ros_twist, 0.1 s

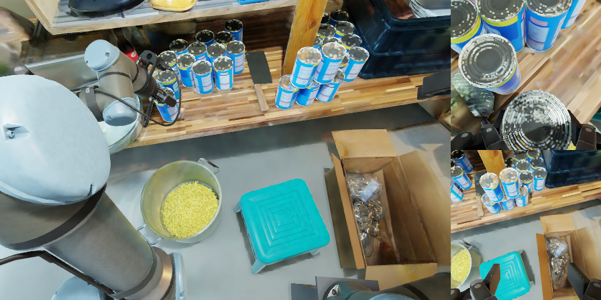R 376 -359 415, 45 1 -89, -2 -100 -2, 87. L 613 266 91, 34 -22 -91, -55 -84 0, 75. Camera 80 -4 763, 45 6 -89, 6 -100 -4

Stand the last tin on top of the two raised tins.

right_twist: {linear: {x: 0.000, y: 0.000, z: 0.000}, angular: {x: 0.00, y: 0.00, z: 0.00}}
right_gripper: {position: 0.087}
left_twist: {linear: {x: -0.001, y: -0.001, z: 0.062}, angular: {x: 0.00, y: 0.00, z: 0.00}}
left_gripper: {position: 0.053}
